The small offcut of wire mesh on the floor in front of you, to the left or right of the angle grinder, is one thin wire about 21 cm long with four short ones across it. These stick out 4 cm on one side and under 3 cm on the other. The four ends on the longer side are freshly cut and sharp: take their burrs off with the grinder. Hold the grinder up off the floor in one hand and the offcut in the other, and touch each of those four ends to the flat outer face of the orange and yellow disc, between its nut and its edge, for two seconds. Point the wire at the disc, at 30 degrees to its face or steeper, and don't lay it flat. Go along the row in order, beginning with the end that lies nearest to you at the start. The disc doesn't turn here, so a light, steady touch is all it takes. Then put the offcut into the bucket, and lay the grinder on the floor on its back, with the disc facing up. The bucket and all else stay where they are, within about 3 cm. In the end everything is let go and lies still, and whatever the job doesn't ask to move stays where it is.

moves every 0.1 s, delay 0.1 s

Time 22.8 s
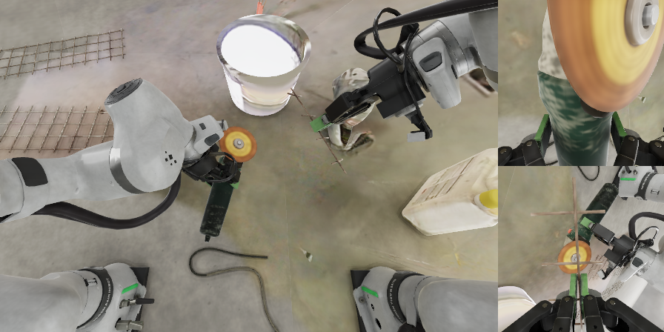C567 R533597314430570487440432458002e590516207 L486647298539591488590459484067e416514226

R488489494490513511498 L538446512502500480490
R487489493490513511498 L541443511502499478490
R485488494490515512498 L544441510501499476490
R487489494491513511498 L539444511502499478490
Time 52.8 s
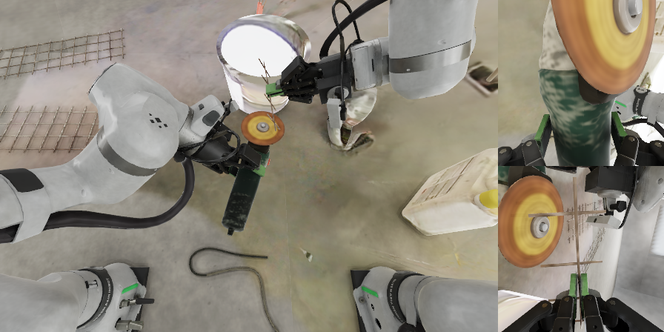C567 R510602342409541504459409497003e590514239 L503629299565574486573433486067e413514223

R504494516
R504494516
R504493513
R504492510
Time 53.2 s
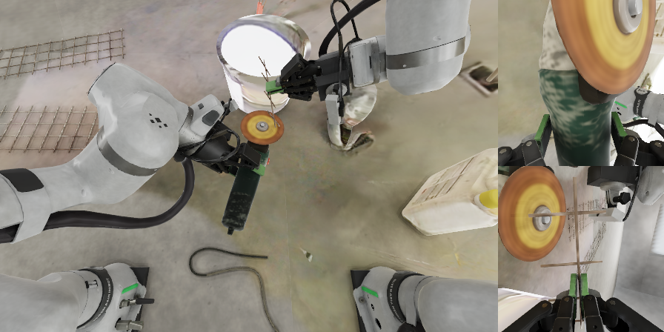C567 R510603345409540504459409498003e590514242 L502629300565574486573433486067e413514223

R504491508
R504490507
R503490505
R502492502
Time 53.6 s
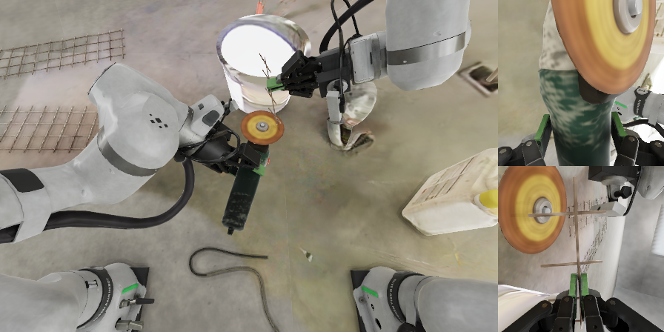C567 R511602347409541504458409497003e590514243 L502629300565575486573433486067e413514223

R500495499
R499498497
R499499496
R499499496
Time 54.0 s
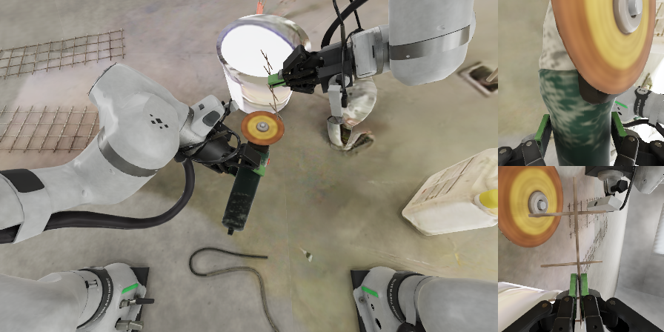C567 R512601348409542504458409498003e590514243 L502629300565575486573434485067e413514223

R499499497
R500500498
R500500498
hold
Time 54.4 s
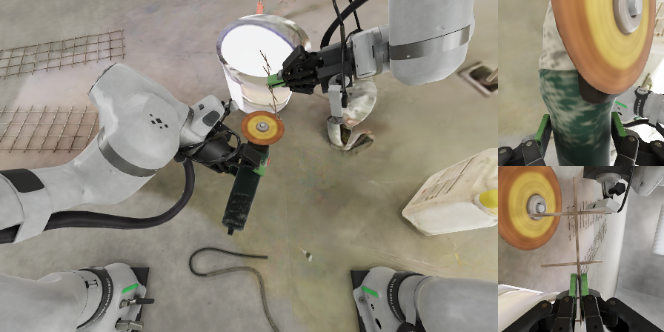C567 R511601347409541503459409498003e590514243 L502629300565575486573434485067e413514223

hold
R499507499
R498512499
R497515499
R497515501
R497515502
R498514504
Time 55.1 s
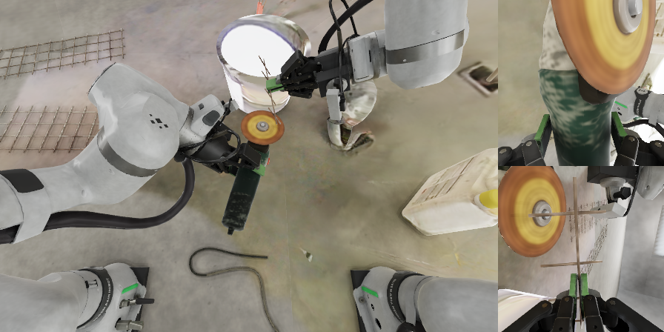C567 R511604346409541502459409500002e590515244 L502629300565575487573434485067e413514222

R499513504503501500498
R499511505504501500498
R499510505504501500498
R499509506504501500498
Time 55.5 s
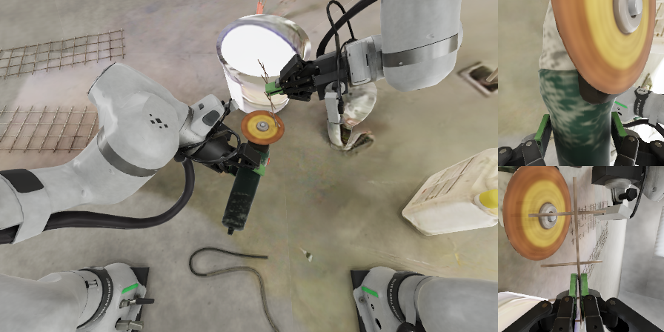C567 R510606346409541501459409500002e590515246 L502629300565575487573434485067e413514222

R499509506504502500498
R499509506504502500498
R499509506504502500498
R499510506504502500498
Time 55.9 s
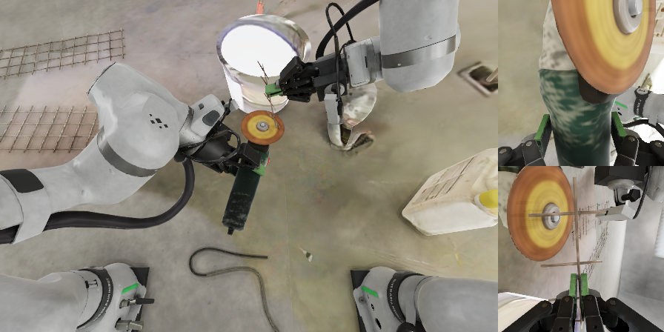C567 R510606345409541500459409500002e591515246 L502629300565575487573434485067e413514222

R499510506504502500498
R499509506503502500498
R499507506503502500498
R499506507504503500498
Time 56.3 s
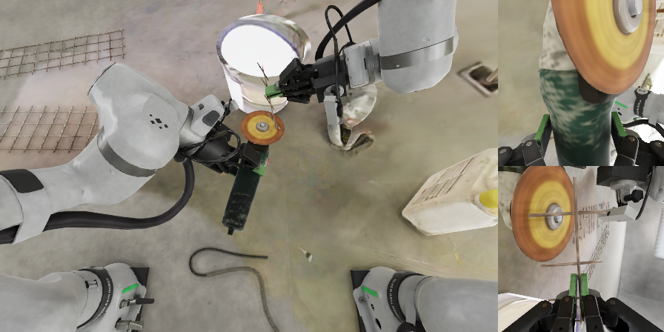C567 R510608345409541500459409500002e591515247 L502629300565575487573434486067e413514222

R499506507504503500498
R499505507504503500498
R499505505503502500498
R499504503
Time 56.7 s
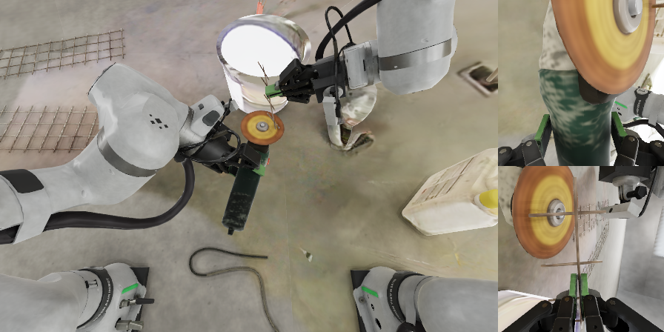C567 R510608347409541502459409499003e591515247 L502629300565575487573434486067e413514222

R499503502
R499503501 L501498501
R499502500 L502498501
R499502500 L502498501
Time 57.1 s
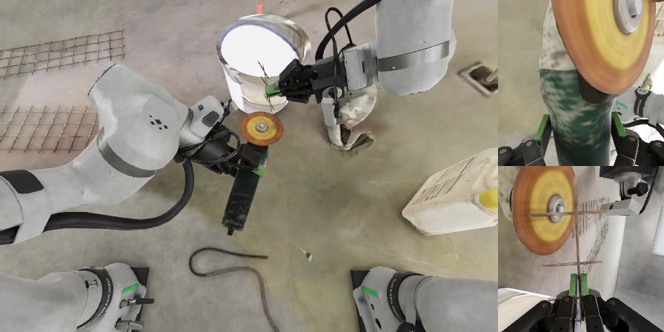C567 R510609347409541503459409498003e590515248 L502629299565575486574434486067e413514222

R499502499 L502498501
L502498501
L502497501
L502497501
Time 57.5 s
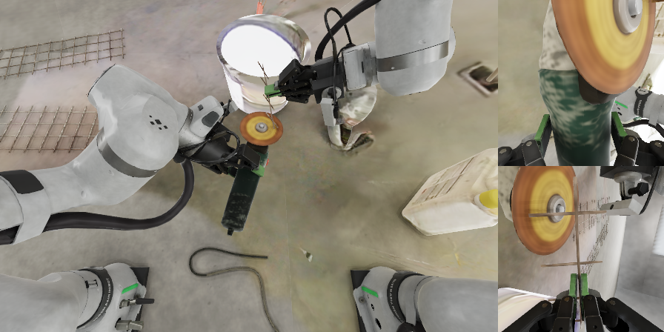C567 R510609347409541504459409498003e590515248 L502629299565575486574434486067e413514222

L502497501
L502497501
L502497501
L502497501
L502497501
L502498502
L502498501
L502498501
L502498501
L501499501
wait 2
